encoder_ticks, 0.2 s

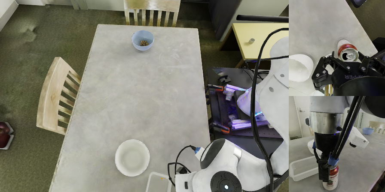R joints 29 23 18 -130 -15 152 10, 355 401 81, 0 0 -100, -73 68 0, 88. Camera 540 395 852, 4 -45 -89, -100 -7 0
2382,2310,2249,571,1875,3778,2167,88

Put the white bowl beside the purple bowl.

2381,2306,2250,568,1876,3777,2166,88
